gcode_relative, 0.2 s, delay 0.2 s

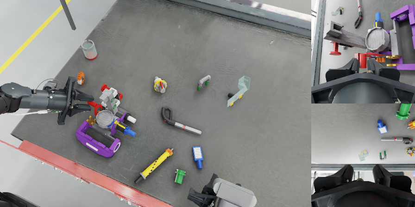R 281 -326 179, 83 -3 -56, 4 100 0, 37. L 398 146 115, 51 -61 -61, -69 13 -71, 14. Camera 131 -195 760, 46 17 -87, 35 -94 0

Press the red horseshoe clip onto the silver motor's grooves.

T1 G91 G1 X0.0 Y0.0 Z0.0 A0.0 B0.0 C0.0 S36.4
T2 G91 G1 X-0.1 Y-1.3 Z-3.2 A0.0 B0.0 C0.0 S0.0
